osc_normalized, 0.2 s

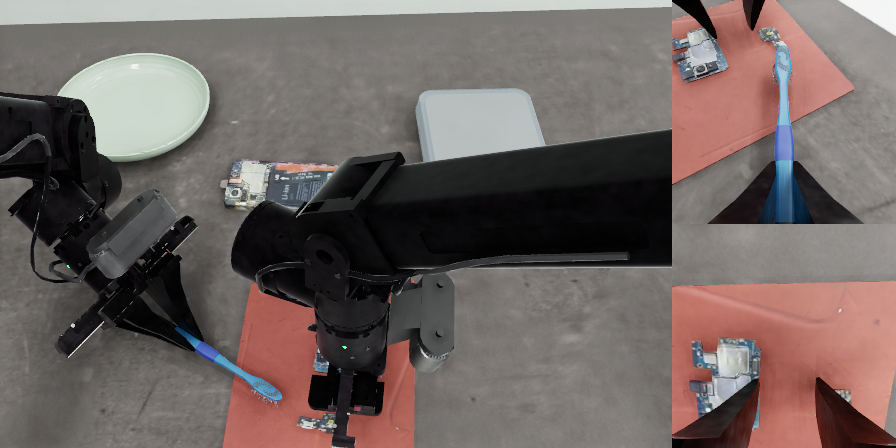R 211 -13 21, 1 -2 -100, -98 20 -1, 33. L 265 138 34, -47 -63 -62, -79 61 -2, 10. Camera -75 21 612, 63 -5 -78, -7 -100 0

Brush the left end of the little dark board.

[-0.052, 0.004, -0.005, 0.006, -0.004, -0.012, 0.22, -0.024, -0.009, -0.008, -0.017, 0.014, -0.052, 1.00]
